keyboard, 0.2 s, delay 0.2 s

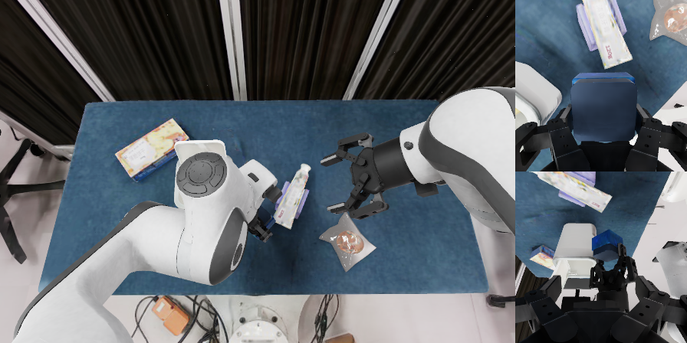R 132 536 187, -68 74 -4, 5 -1 -100, 85. L -17 688 151, 18 98 2, 70 -11 -71, 62. Camera 864, 0 93 37, 100 0 0

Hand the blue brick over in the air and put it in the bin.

R> a18 f2 s1 L> a5 r15 w9 i4 e8 l6 x40
